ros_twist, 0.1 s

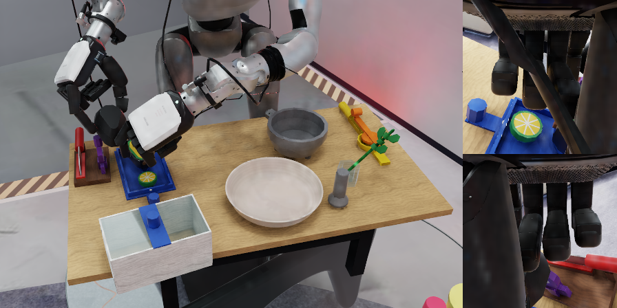R 57 -284 296, 46 41 -79, 58 -81 -9, 64, tips 7 69 201, -10 189 198, -14 78 131, -32 79 122, -51 87 115. L 112 -212 242, -69 -4 -72, -8 100 2, 76, tips -47 -65 184, -71 -199 181, -50 -79 119, -66 -78 108, -83 -83 96. Camera 949 -281 874, -76 22 -62, 28 96 0

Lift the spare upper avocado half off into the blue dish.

right_twist: {linear: {x: -0.002, y: -0.016, z: 0.011}, angular: {x: -0.04, y: -0.01, z: -0.03}}
right_gripper: {position: 0.046}
right_thumb: {thumb_x: 0.000, thumb_y: 0.000, thumb_z: 0.000}
right_index: {index_x: 0.000, index_y: 0.000, index_z: 0.000}
right_middle: {middle_x: 0.000, middle_y: 0.000, middle_z: 0.000}
right_ring: {ring_x: 0.000, ring_y: 0.000, ring_z: 0.000}
right_little: {little_x: 0.000, little_y: 0.000, little_z: 0.000}
left_twist: {linear: {x: -0.009, y: -0.029, z: 0.000}, angular: {x: 0.02, y: 0.00, z: -0.05}}
left_gripper: {position: 0.072}
left_thumb: {thumb_x: 0.000, thumb_y: 0.000, thumb_z: 0.000}
left_index: {index_x: 0.000, index_y: 0.000, index_z: 0.000}
left_middle: {middle_x: 0.000, middle_y: 0.000, middle_z: 0.000}
left_ring: {ring_x: 0.000, ring_y: 0.000, ring_z: 0.000}
left_little: {little_x: 0.000, little_y: 0.000, little_z: 0.000}
